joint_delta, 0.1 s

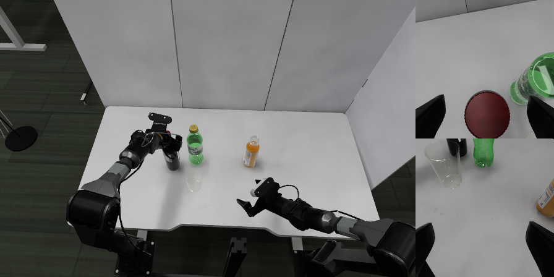R joints 49 74 -17 0 -14 -2, 207 -79 136, 54 61 -58, 75 -66 0, 94. L joints -12 82 -55 1 28 0, 375 227 197, 60 -13 -79, -21 -98 0, 85. Camera -179 37 1024, 56 4 -82, 6 -100 -1

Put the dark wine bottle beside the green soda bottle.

R500500500500500500501 L499501497500502499458
